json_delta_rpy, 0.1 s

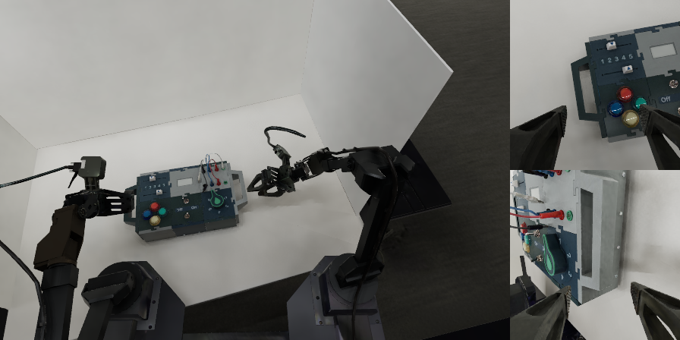R 292 -67 109, -4 79 -61, 13 -60 -79, 54. L 212 314 248, 61 1 -79, -4 -100 -4, 68. Camera -161 -38 957, 53 -2 -85, -4 -100 0

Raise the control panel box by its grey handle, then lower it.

{"right": {"position": {"x": 0.2, "y": 0.4, "z": -0.4}, "rotation": {"roll": 0.1, "pitch": 0.1, "yaw": 0.0}}}
